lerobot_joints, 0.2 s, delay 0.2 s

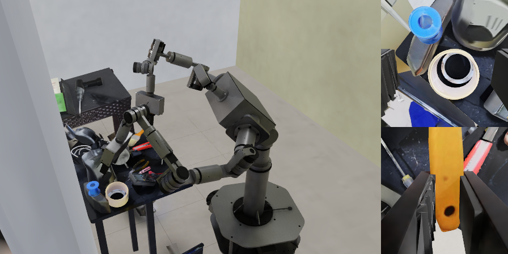R joints 75 78 -2 -60 105 100 26, 630 -48 164, 11 12 -99, 75 -66 1, 15. L joints -78 45 -7 -70 -90 102 -17, 831 306 220, 36 -22 -91, -54 -84 -1, 68. Base. Camera 735 1565 1246, -16 -81 -56, -98 20 0
{"right_j1.pos": 75.0, "right_j2.pos": 78.1, "right_j3.pos": -1.8, "right_j4.pos": -60.3, "right_j5.pos": 105.0, "right_j6.pos": 100.2, "right_j7.pos": 26.4, "right_grip.pos": 21, "left_j1.pos": -78.4, "left_j2.pos": 44.6, "left_j3.pos": -7.2, "left_j4.pos": -70.2, "left_j5.pos": -89.8, "left_j6.pos": 101.8, "left_j7.pos": -17.3, "left_grip.pos": 94, "forward.pos": 0.0, "left.pos": 0.0, "turn_left.pos": 0.0}

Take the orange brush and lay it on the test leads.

{"right_j1.pos": 74.2, "right_j2.pos": 79.1, "right_j3.pos": -0.7, "right_j4.pos": -59.9, "right_j5.pos": 107.0, "right_j6.pos": 98.6, "right_j7.pos": 9.7, "right_grip.pos": 0, "left_j1.pos": -78.4, "left_j2.pos": 44.6, "left_j3.pos": -7.2, "left_j4.pos": -70.2, "left_j5.pos": -89.8, "left_j6.pos": 101.8, "left_j7.pos": -17.3, "left_grip.pos": 93, "forward.pos": 0.0, "left.pos": 0.0, "turn_left.pos": 0.0}
